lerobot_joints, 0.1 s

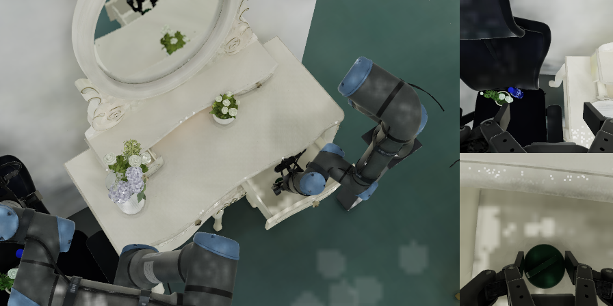R joints 16 -118 -139 -20 66 107, 129 -149 60, 42 1 -91, 0 -100 -1, 53. L joints -44 -54 -111 -85 71 41, 371 630 566, 46 1 -89, 2 -100 0, 88. Camera -274 375 1902, 31 -22 -93, -57 -82 0
{"right_j1.pos": 16.3, "right_j2.pos": -118.0, "right_j3.pos": -139.0, "right_j4.pos": -19.7, "right_j5.pos": 65.8, "right_j6.pos": 106.7, "right_grip.pos": 60, "left_j1.pos": -44.0, "left_j2.pos": -53.6, "left_j3.pos": -110.8, "left_j4.pos": -84.7, "left_j5.pos": 71.3, "left_j6.pos": 40.6, "left_grip.pos": 100}

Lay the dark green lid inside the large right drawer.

{"right_j1.pos": 16.1, "right_j2.pos": -123.9, "right_j3.pos": -138.8, "right_j4.pos": -14.1, "right_j5.pos": 65.7, "right_j6.pos": 106.5, "right_grip.pos": 14, "left_j1.pos": -44.0, "left_j2.pos": -53.6, "left_j3.pos": -110.8, "left_j4.pos": -84.7, "left_j5.pos": 71.3, "left_j6.pos": 40.6, "left_grip.pos": 100}
